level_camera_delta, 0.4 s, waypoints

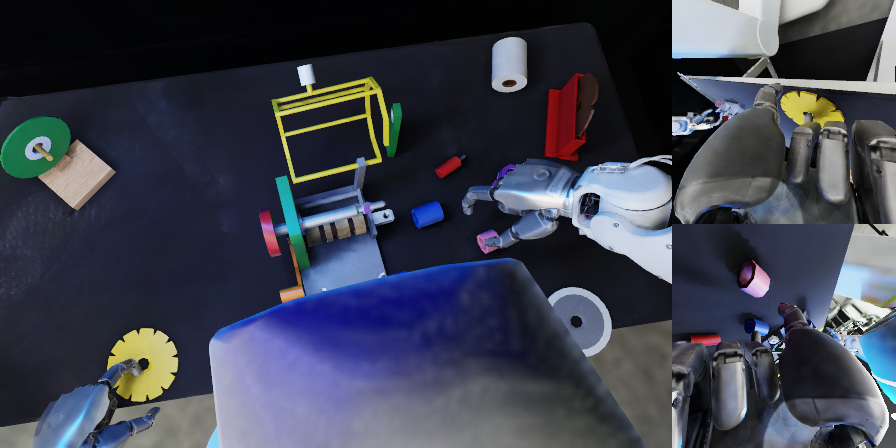R 243 745 195, -30 93 -22, 46 -6 -88, 49, tips -53 -65 203, -50 -126 203, -26 -75 100, -5 -78 94, 13 -85 83. L -312 798 -75, 39 91 12, -55 12 82, 60, tips -50 63 199, -51 134 200, -25 76 99, -4 78 94, 15 84 84. Camera 814, 0 97 26, 100 0 0

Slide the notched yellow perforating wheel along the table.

R437518538508504500503t500500500i500500500 L483502465499500500502t500500500i500500500
